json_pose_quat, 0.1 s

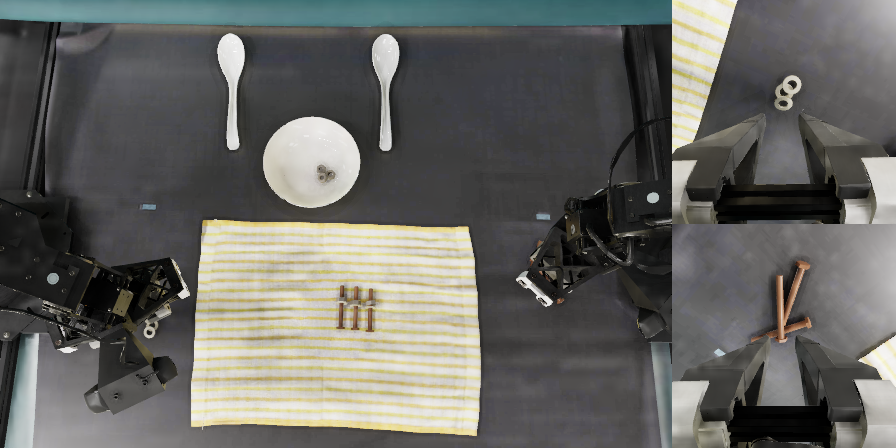R 7 -261 53, 1 2 -100, -72 69 1, 18. L -68 262 34, -1 0 -100, -45 89 0, 24. Camera -162 6 797, 27 1 -96, 2 -100 -1
{"right": {"position": [0.007, -0.261, 0.053], "rotation": [0.006, -0.392, 0.920, 0.006], "gripper": 0.018}, "left": {"position": [-0.068, 0.262, 0.034], "rotation": [0.005, 0.233, -0.973, 0.001], "gripper": 0.024}}

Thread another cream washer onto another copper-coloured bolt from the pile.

{"right": {"position": [0.007, -0.266, 0.048], "rotation": [0.000, -0.392, 0.920, -0.006]}, "left": {"position": [-0.069, 0.262, 0.035], "gripper": 0.025}}
